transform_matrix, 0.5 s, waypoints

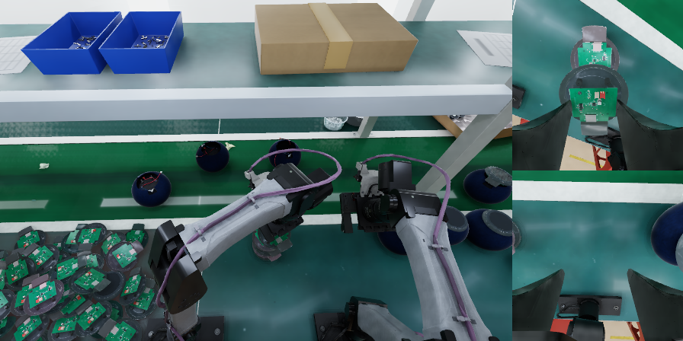R 221 -252 175, 45 3 -89, 3 -100 -2, 86. L 208 -18 186, 33 20 -92, 50 -86 -1, 57. Camera -83 44 799, 63 -2 -77, -3 -100 0
right matrix: 0.893 0.027 0.448 0.221 0.013 -0.999 0.034 -0.252 0.449 -0.024 -0.893 0.175; gripper: 0.086
left matrix: 0.799 0.504 0.327 0.208 0.463 -0.864 0.200 -0.018 0.383 -0.009 -0.924 0.186; gripper: 0.057

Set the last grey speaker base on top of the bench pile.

right matrix: 0.902 0.009 0.431 0.219 0.008 -1.000 0.004 -0.258 0.431 0.000 -0.902 0.173; gripper: 0.087
left matrix: 0.784 0.507 0.357 0.217 0.464 -0.862 0.205 -0.013 0.412 0.005 -0.911 0.180; gripper: 0.043
